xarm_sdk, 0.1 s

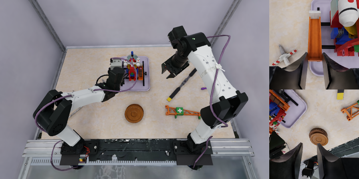R 314 -161 253, 27 7 -96, -74 -63 -25, 30. L 397 102 121, 91 1 -42, 1 -100 -2, 29. Camera -114 -18 855, 49 2 -87, 0 -100 -2
right.set_servo_cartesian([314.3, -161.1, 252.7, -165.6, -6.7, -51.4])
right.set_gripper_position(295)
left.set_servo_cartesian([396.9, 102.2, 120.9, -177.9, -64.8, -1.5])
left.set_gripper_position(281)

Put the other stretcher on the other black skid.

right.set_servo_cartesian([314.3, -161.1, 252.6, -165.6, -6.6, -51.3])
right.set_gripper_position(298)
left.set_servo_cartesian([398.9, 91.1, 112.0, -180.5, -65.0, 0.4])
left.set_gripper_position(0)
